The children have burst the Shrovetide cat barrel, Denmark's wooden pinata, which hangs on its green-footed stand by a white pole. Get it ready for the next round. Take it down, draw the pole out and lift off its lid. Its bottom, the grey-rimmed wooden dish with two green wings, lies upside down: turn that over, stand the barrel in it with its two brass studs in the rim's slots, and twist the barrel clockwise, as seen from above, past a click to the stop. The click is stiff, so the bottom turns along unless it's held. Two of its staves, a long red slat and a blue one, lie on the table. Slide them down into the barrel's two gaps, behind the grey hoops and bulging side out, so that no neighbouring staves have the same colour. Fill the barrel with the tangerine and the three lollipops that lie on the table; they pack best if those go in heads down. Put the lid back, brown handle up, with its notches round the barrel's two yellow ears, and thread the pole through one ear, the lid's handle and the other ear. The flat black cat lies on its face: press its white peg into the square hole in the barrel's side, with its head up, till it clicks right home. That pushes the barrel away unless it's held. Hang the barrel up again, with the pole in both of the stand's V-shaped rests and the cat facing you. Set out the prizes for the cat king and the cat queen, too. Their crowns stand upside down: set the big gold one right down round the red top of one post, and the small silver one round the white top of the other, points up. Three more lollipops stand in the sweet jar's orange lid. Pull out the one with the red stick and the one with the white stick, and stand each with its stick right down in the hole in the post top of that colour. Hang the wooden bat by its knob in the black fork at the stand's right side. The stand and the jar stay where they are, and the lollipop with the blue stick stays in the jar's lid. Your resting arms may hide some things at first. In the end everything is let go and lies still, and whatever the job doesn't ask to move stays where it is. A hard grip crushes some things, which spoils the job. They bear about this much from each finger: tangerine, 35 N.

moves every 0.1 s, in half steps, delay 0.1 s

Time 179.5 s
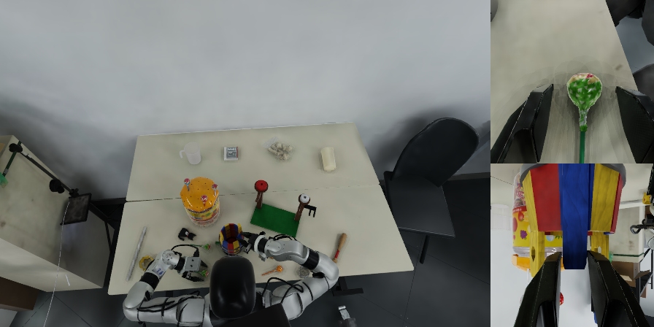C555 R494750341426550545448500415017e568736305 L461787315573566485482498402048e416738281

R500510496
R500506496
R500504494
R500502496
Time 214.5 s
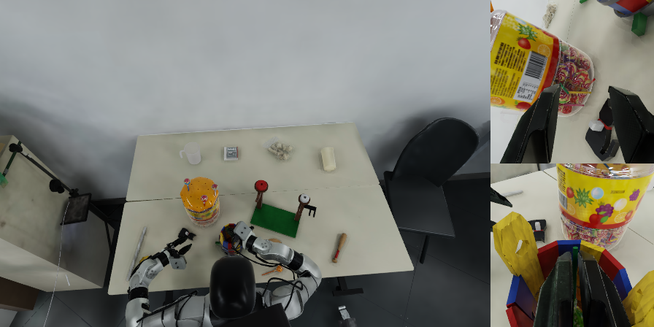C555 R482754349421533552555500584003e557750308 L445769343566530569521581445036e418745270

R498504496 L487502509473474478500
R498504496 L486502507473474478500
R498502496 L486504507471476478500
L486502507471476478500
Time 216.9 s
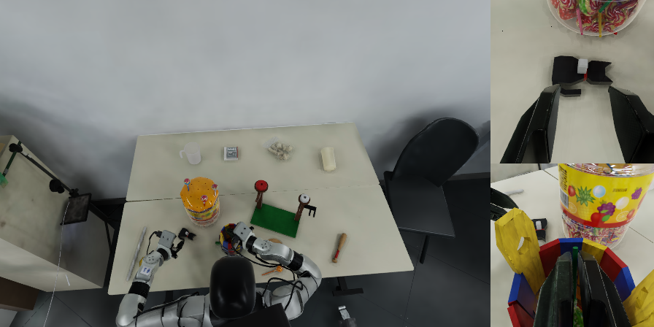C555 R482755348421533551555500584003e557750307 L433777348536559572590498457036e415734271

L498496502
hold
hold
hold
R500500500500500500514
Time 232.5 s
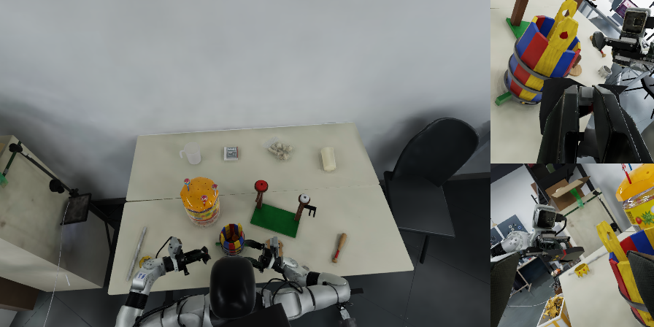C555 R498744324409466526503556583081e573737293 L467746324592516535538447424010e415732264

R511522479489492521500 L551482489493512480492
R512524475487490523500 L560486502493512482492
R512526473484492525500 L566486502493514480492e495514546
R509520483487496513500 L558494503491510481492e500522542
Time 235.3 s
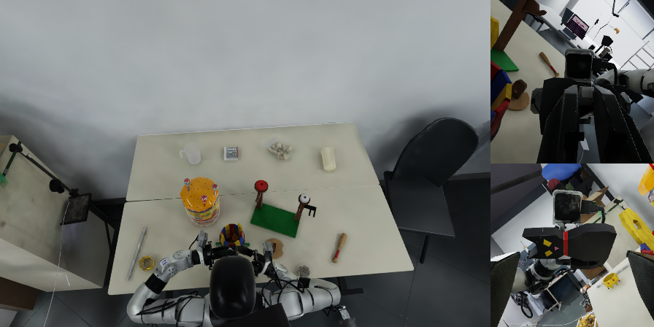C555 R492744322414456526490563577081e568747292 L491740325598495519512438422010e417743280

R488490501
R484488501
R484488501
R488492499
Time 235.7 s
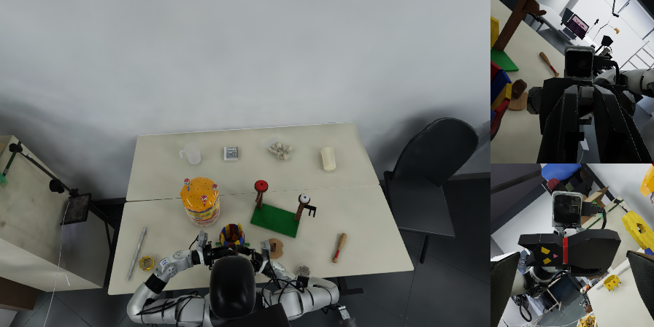C555 R489743323414456526490563577081e568748293 L491740325598495519512438422010e417743280

R492494498498498500460
R496496498498498500460
R498496498500498502460
R498496498500498502460
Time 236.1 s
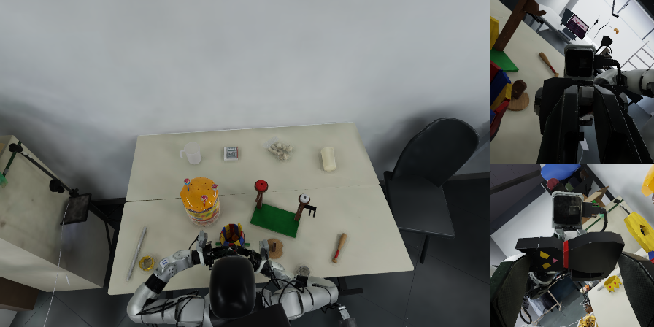C555 R489743323414456526491564577063e567748294 L490740325598495519512438422010e417743280

R498496498500498502460
R498496498500498502460
hold
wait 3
L502500500500500502516
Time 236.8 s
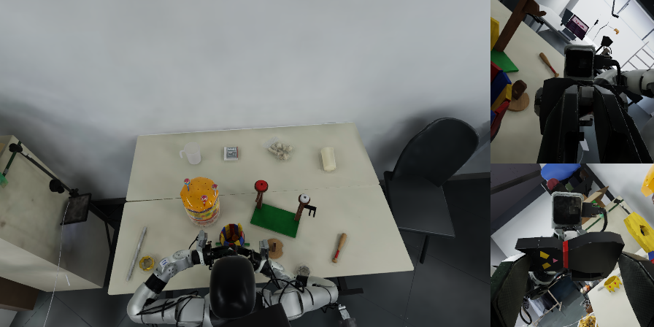C555 R489743323414456526490564577063e567748294 L490740325598495520512438422010e417743280

L500500500500500502516
L500500498500500500511
R502502504 L502500496
R502502506
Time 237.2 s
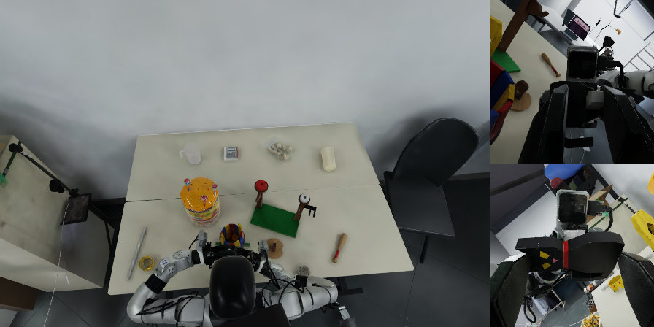C555 R488742322414455524488564576063e567748294 L490741325598495521513438423024e417743280

R502502504
R502502504
R502502504 L472502492
L443506489
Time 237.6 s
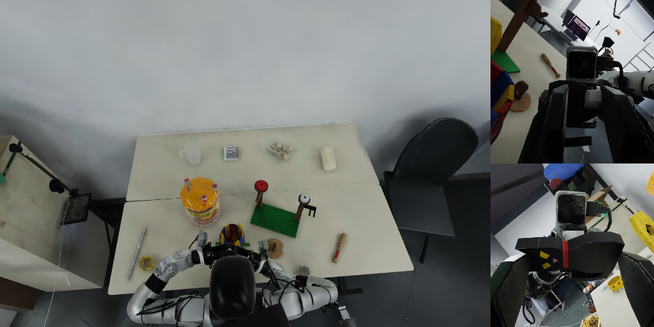C555 R488742323414455525489564576063e567748294 L490740324598494519511437423024e417742279

L434506494502498504500
R511528491488504499490 L435510518516492509494
R519556481476508499490 L436520532523488515494
R519558479474508498490 L444526535519488515500
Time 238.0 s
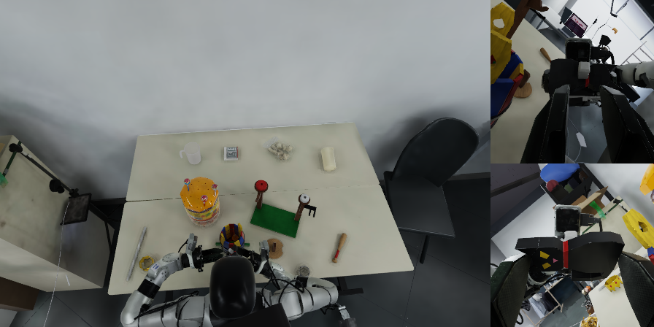C555 R490747322415457531492569572063e567749291 L479743324598497520514440421019e416739274

R515554479476506501490 L446534539521486517491
R517556479472508500490 L445540547525484519492
R517556483472508500490 L451540545523484519500
R517552491470508500490 L457546550523484519500
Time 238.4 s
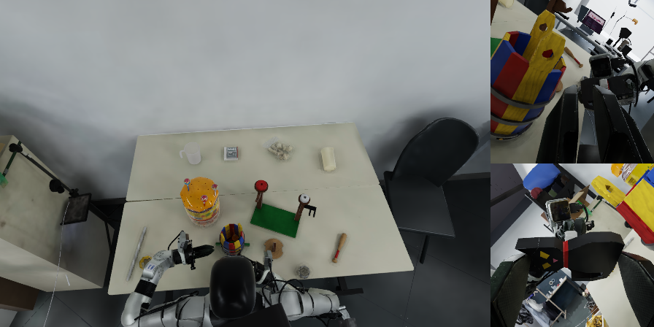C555 R493756319417463541496579561063e568751285 L471750330596504527525452416011e416741274

R514552495466510500490 L461552554527482522500
R510540497470508500490 L469542544521484519500
R508532504468508500490 L481548545523484521490
R507530512462510500490 L491550554527484524490
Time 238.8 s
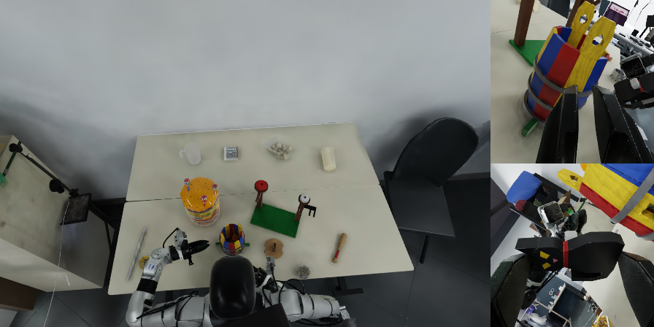C555 R495763320420471552499587549063e567752281 L467757337593509535536466413002e418745276

R504524506470508502490e499502476 L493540546521486519500
R502520508470508502490e499502476 L499544544519486521500
R501518514470508502490 L509544547521484519500
R501512514472506500490 L511540547521486517500
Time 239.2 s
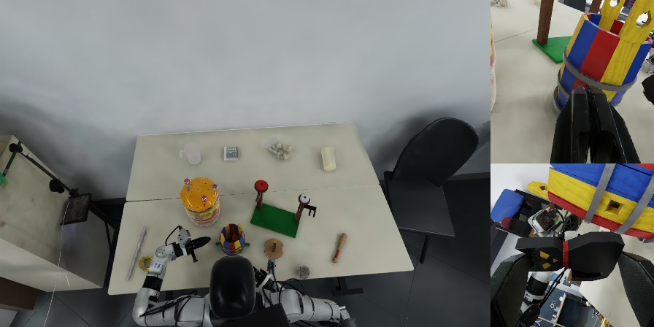C555 R496766322423481561502595532063e567752279 L468765345589514543545481413000e421750279

R501514512472506502490 L512534537519488517500
R501514510472506502490 L512528533515490515500
R502514508474506502490e497502478 L512524529513492513500
R500512506478504503490e498504474 L509518525511492511500
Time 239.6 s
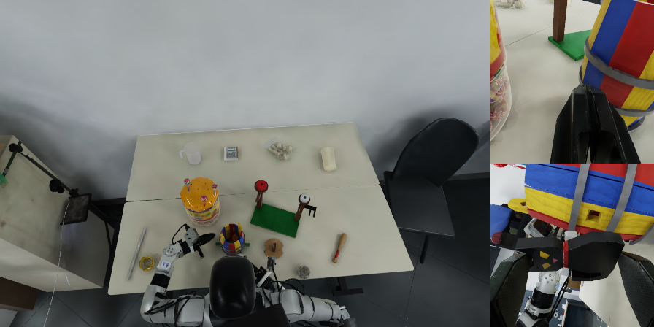C555 R497769326427491567503599516063e568752278 L471770350586517549550492414000e424754282

R498506502486502501490 L503512516510494507500
R498502504488502501490 L507504510506496504500
R498506502484502501490 L510500509506498502500
R498508504482504503490 L514498507
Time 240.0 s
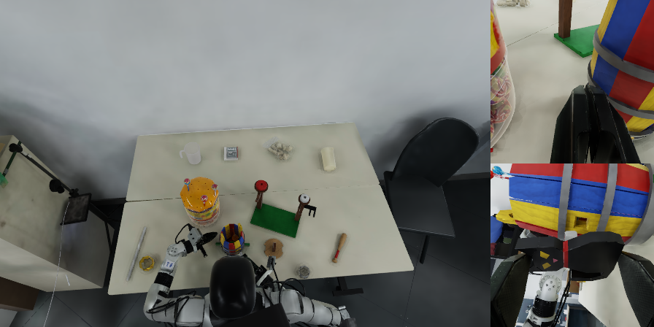C555 R497770327428496570504599509063e567752275 L473773352584519551552496415000e425756283

R498510504482504503490e493506480 L518498505
R500508504482504503490e491506475 L518496505
R500506502486502503490 L514496505
R496500500492498504490 L508496504
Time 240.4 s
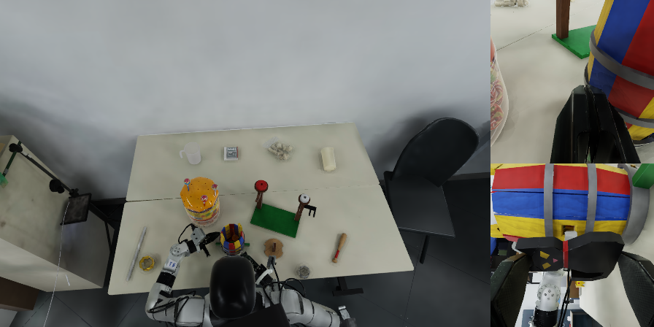C555 R498772329431503572504600500063e566753274 L475773352584519551552496415000e426757284

R496500496494498504490 L504494504
R494500494 L502494504
R496498494 L502494504
R496498494 L500494504
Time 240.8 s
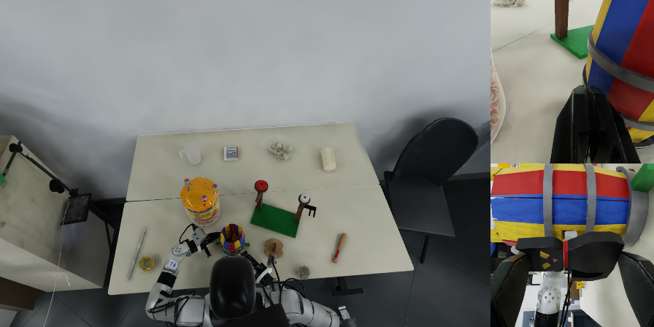C555 R498772329431503572504600499063e566753273 L476773352584519551552496415000e426757284

R496500494 L500494504
R498502496 L500496502
R498502496
hold
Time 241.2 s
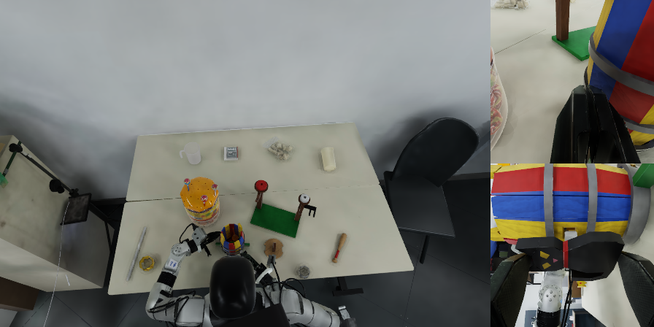C555 R498772329431503572503600498063e566753273 L476773353584518551552498415000e426757284

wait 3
R496498502
R494498502
R492498504498498500490
R490496503
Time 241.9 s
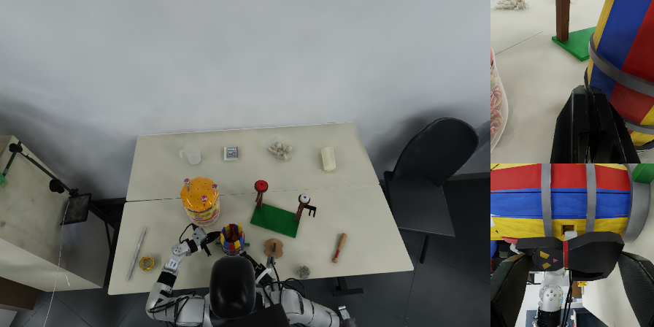C555 R497772329430504572502600497063e566753273 L476773353584518551552498415000e426757284

R494496504e493508490
Re493506486
hold
R500498504
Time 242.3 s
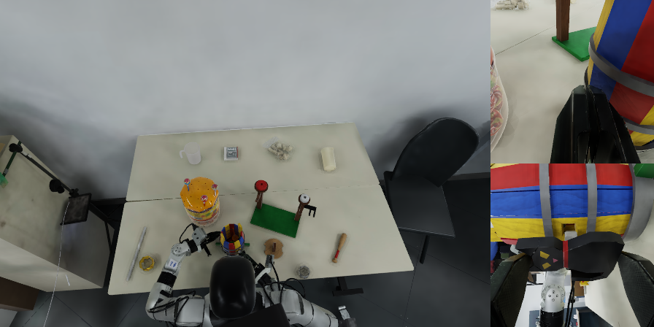C555 R496771329430504571501600495063e565754272 L476773353584518551552498415000e426757284

hold
hold
hold
hold
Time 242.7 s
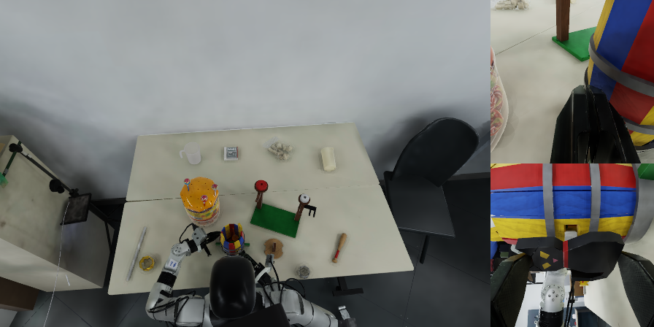C555 R496771329430504571502600496063e565754272 L476773353584518551552498415000e426757284

hold
R498500504502498500490 L502500500
R498500506 L502500498
R496500506 L504498496502500502500
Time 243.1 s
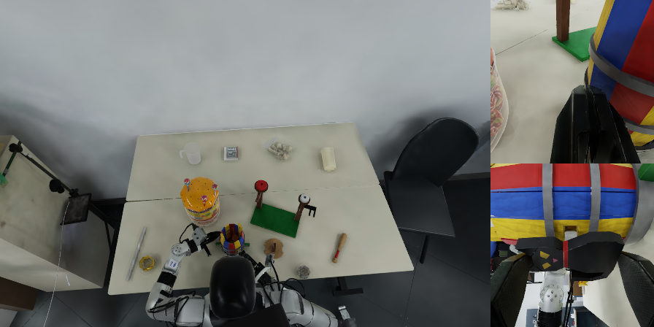C555 R496771330429504571503600497063e565755272 L476773353584518551553498415000e426757284

R496500506 L504498494
R496500508e487512485 L504500496
R498502508e485512483 L502502496502500504500
R500500506 L502502496
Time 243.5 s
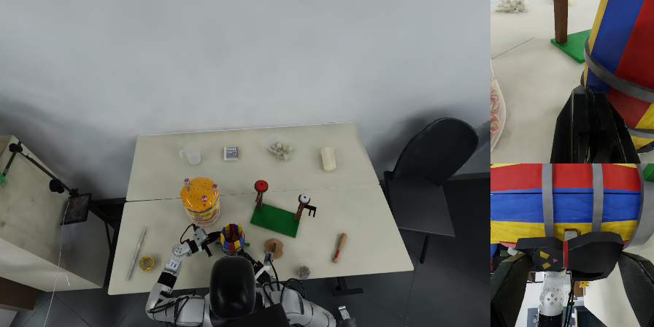C555 R495771331430504571501600496063e563756272 L477772352584518552553499415000e426757284

L502502496
R498500506 L502502496
R496500508e484512491 L502504494
R493498510e483514489 L502504494
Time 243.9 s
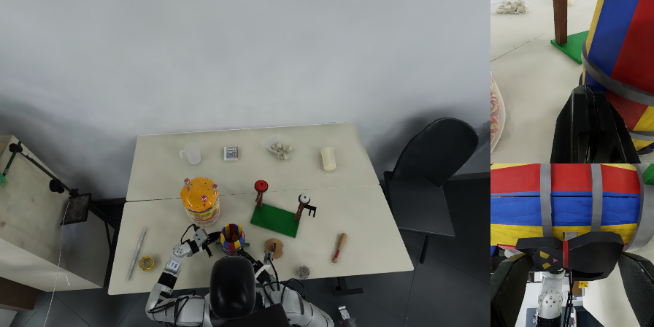C555 R494772332429504571502600497063e562757271 L477772352583518553554500416000e426757283

R495498512 L504504494
R493498512 L504504492
R493498512 L505504490
R496498508 L504504492
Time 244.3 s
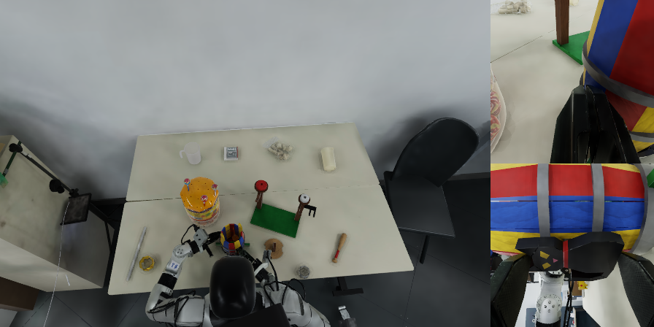C555 R493772333429504570502600497063e560759270 L477772352582518554555501416000e426757283

R498498504e490506493 L505504490
R498498502e490506491 L505504490498506502500
L505504488498506502500
L507504490498506502500
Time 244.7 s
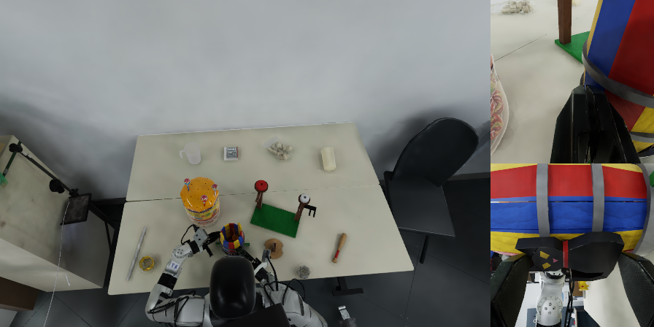C555 R493772334429504570502600497063e559759270 L477772352582518554555501417000e426757283

L507504490
L506504492
L506502494
L504502494
L504502494
L504502494
L504502494
L504502494
L504502494
L504502494
L504502494
L504500494
L504502494
L500502500
L496500504
R500500500500500500520 L492500508500500498500
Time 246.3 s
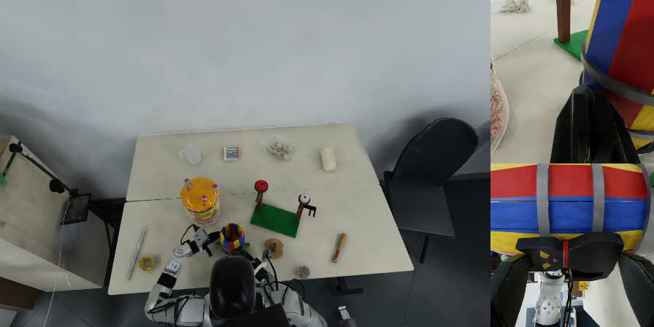C555 R493772334429504570502600497063e558760269 L477772352583519553554501416000e426757283

R500500500502500500520 L487502509
R506500492502500500516e493500478 L480498507
R515500481e496494466 L467488510502490500500
R526500469 L448476501502486500514
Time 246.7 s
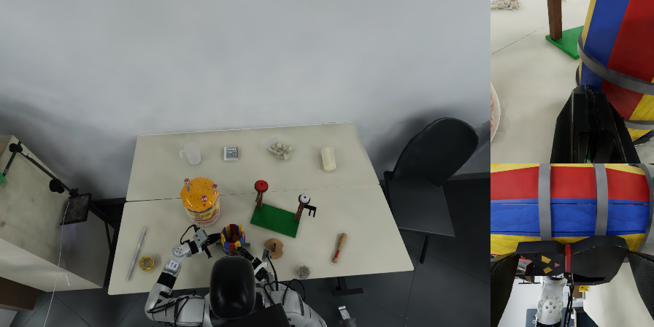C555 R494772333430504571502600497081e559759267 L476773350585520549550500414000e425756282

R530494464 L432468492502486500506
R540492466502498498495 L423470485500480500506
R546492471502500496495 L417474487502474500500
R545492477504502496500e514466465 L418476489502472500500
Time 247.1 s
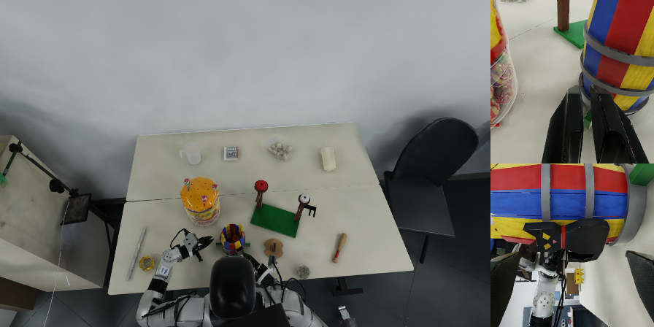C555 R501772327429505570506600499077e562754262 L465772344581524554556497417009e421751275

R555496491505506490481e510468471 L414476493504470500509
R566500506507508482481 L410478493502468502509
R573502512509508477490 L406480490502466504505
R552500509507506486500 L430478500504474504500
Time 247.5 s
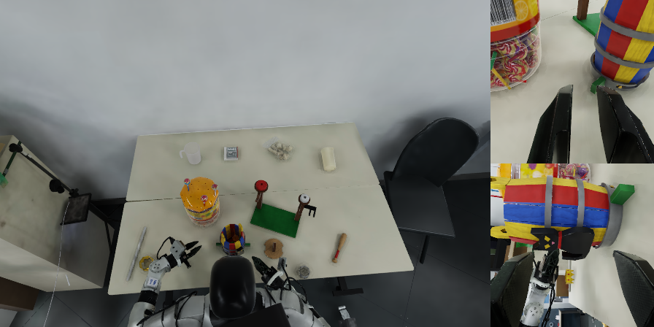C555 R511772326432509573515599502059e565748258 L452771339572527563567494426018e419745266

R549502511505508484484 L430480500506476504508
R555506513505510480484e503484486 L420486495504472506508
R567508514505512476491e501482484 L403492486500468506500
R548506509505508482500 L424488498502474504500
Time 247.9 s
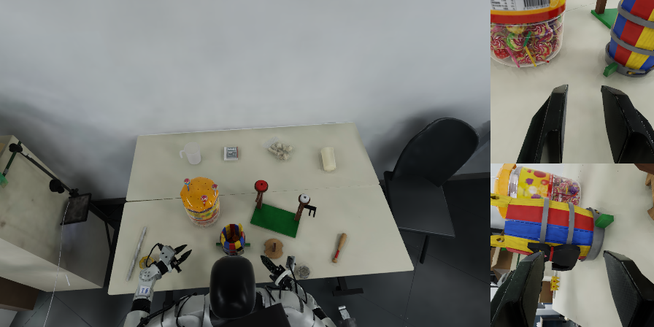C555 R520773329437513577525597504043e566745257 L442771335565530570575494434025e419741260

R536506504505506480492 L424490496502474504505
R534504506505508478492 L415496489500470506505
R538506506508510472495 L399502480498466506500
R526502506505506480500 L422496491502472504500
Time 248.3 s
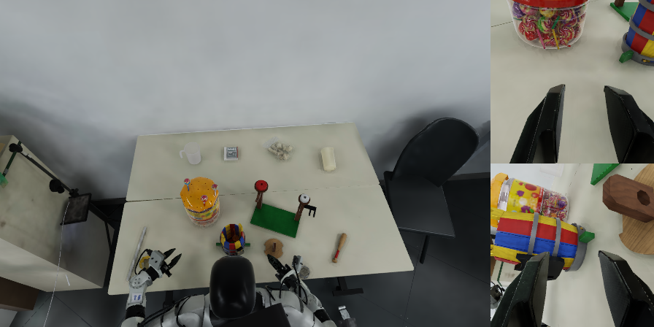C555 R525774330442518580537593506035e566744255 L432771332557533576581494442030e419739256

R516502503505506480500e487504483 L420498489502472504500
R510502503505508478500e483506481 L413504483500468506500
R508504500508510472500 L397508476498464506500
R506502498505506478500 L421504485500472506500
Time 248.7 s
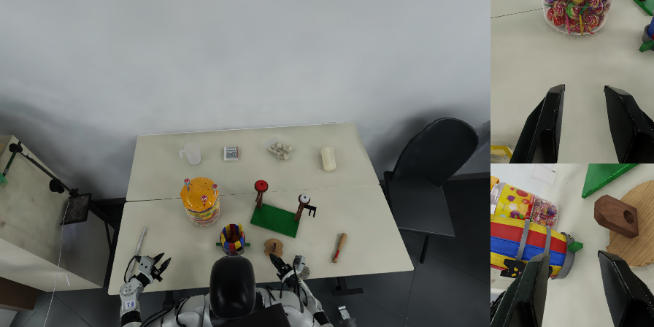C555 R527774331449521583549587508035e564744253 L421773328547536581587495451030e420738254

R506502500505506480500 L419506483498472506505
R504504498505506478500 L411510477498468506505
R504504498508510474500 L396516470496464506500
R504502498505506482500 L419510477498472506500
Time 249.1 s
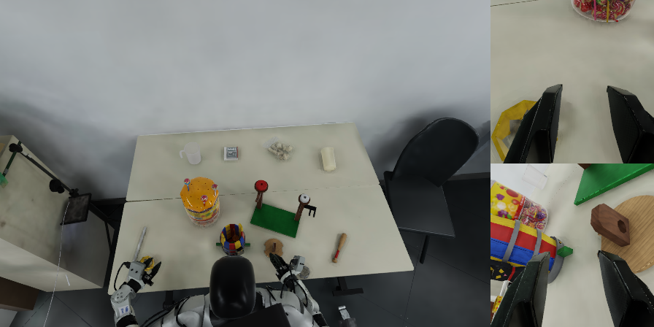C555 R528774332456524586560580509035e562745251 L411775324538539584592495461034e421739253

R502502498505506480500 L419510477498472506500
R504504498503508478500 L411512473498468506500
R502502498506510474500 L398516466496464508500
R502502496503506480500 L420514471498472506500
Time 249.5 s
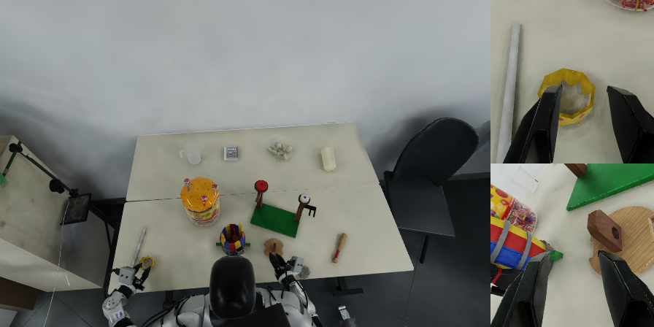C555 R528775332463526589570571508035e560746250 L400778320528542587596495472034e421740254

R502502496505504482500 L428514472496474506500
R502502496503504484500 L432514472496476506500
R502502498503504484500 L432516472494476508500
R500502496503504488500 L439512474496478508500
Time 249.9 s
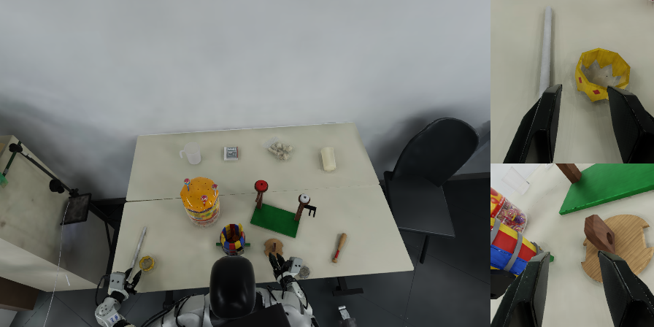C555 R528775332468527591577564508035e558747249 L392780317520543588598496480034e420742256

R500502496503504490500 L447510477496480508500
R500500496502502492500 L453506479496482506500
R500502496500502492500 L457506481496484506500
R500500496500502494500 L459504484496484506500
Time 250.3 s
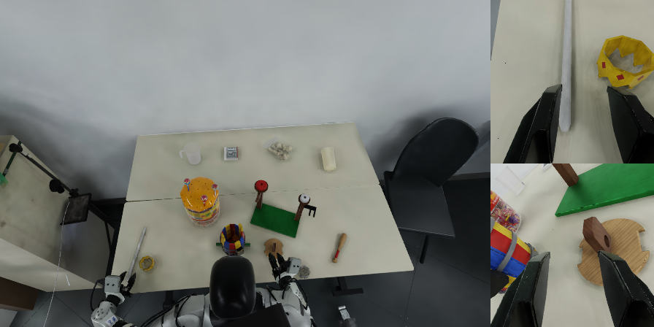C555 R529775333471527592580559508035e556748248 L388782315515544588599495486034e420743258

R500502498503506482500 L465500488498486508500
R502502498508510470500 L473498488498490506500
R500502500510512461500 L476496493500492506500
R500500500512514459500 L476496493498490506500
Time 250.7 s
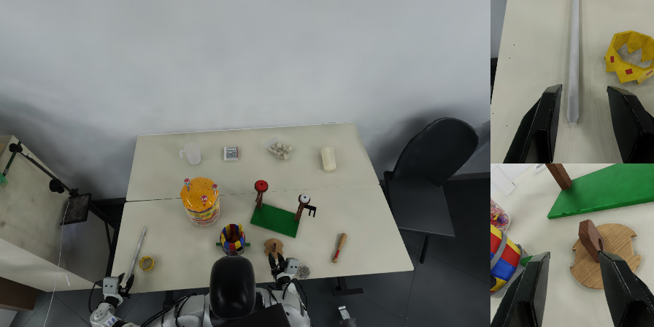C555 R529776333481527595588547504035e553750247 L386783315514545588599495487034e420744259

R500500500512514459500 L476496493498490508500
R500502498512512459500 L476496493498490506500
R500508496511512457500 L482494497502494504500
R498506496510512459500 L486496497500494502500
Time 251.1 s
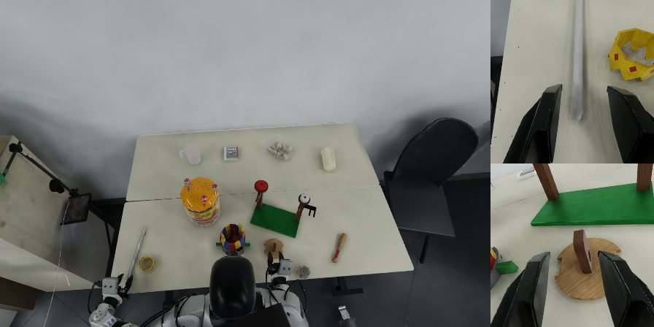C555 R530775334496521598597524498035e548753247 L384782314511546588599497490034e420743259

R498506498510512459500 L492498498
R498504498508512458500
R496504496506506472500
R494504494501502486500
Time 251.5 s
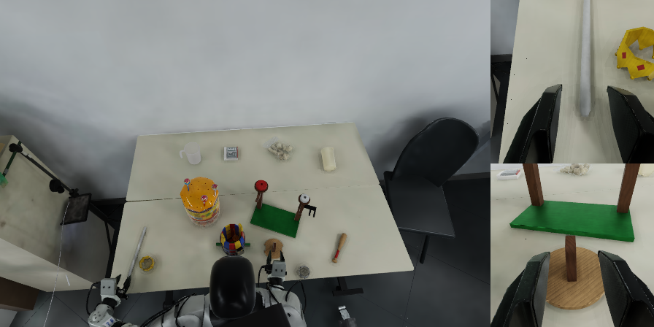C555 R531775335509514599600501491035e544756247 L383782313509547588600498491034e420743259

R494506494
R494504494
R494506494
R494506494
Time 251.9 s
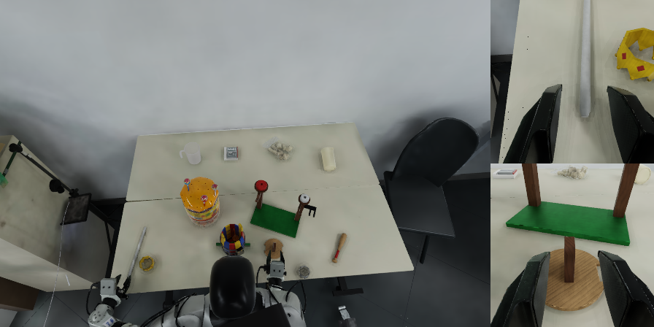C555 R530775335509514599600499491035e544756247 L383782313509546588600498491034e420743259

R496504496
hold
hold
hold
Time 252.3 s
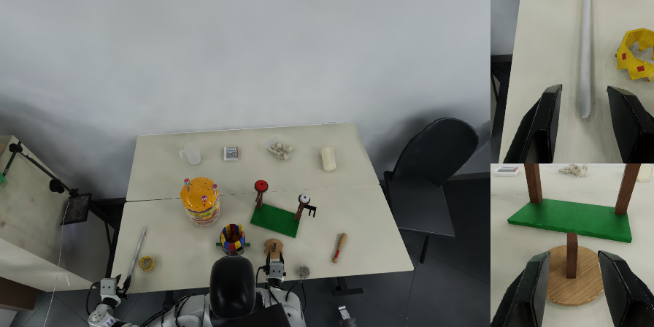C555 R530776334509515599600499491035e543756248 L383782313509546588600498491034e420744260

R501508514 L503510514500502502500
R500516526 L507520524500504502500
R502522532 L507528524
R504524526 L505532512
R505518516 L506526504
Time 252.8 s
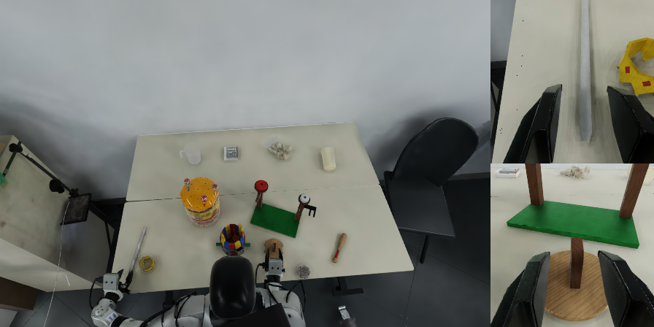C555 R529778339508513599600498492035e543759251 L384784319510545589599499489034e419745263

R505514512 L506522502496502500500
R503510514 L508522506
R503508518 L508522506
R503508518 L510524505
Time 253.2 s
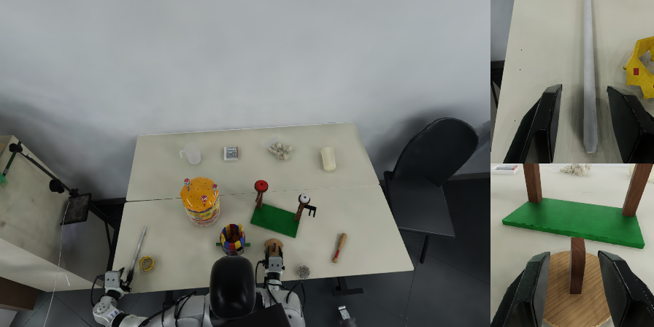C555 R530779341508513599600498492035e543761253 L384786321510545589599500489034e419747266

R505508516 L510524507
R505508514 L508522506
R504506508 L508520500
R502504506 L508518496
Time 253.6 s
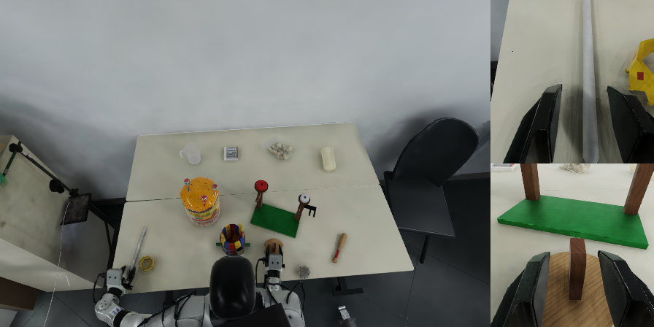C555 R530781343509515599600498492035e543762255 L384787323510545589599500489034e420747268

R502504502 L508516494
R502502502 L508514496
L508514496
L508512496
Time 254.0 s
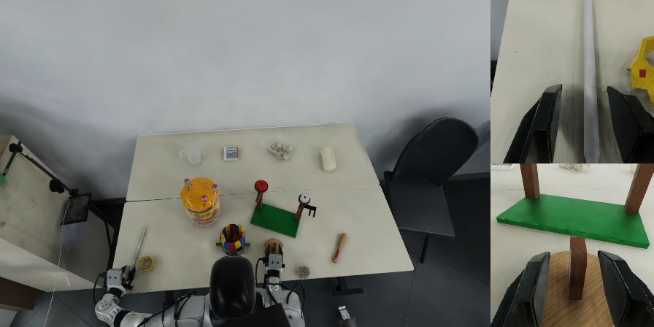C555 R530781343509515598600498491035e543762255 L384788322510546588599499489034e420748268

L506508498
L504504500
hold
hold
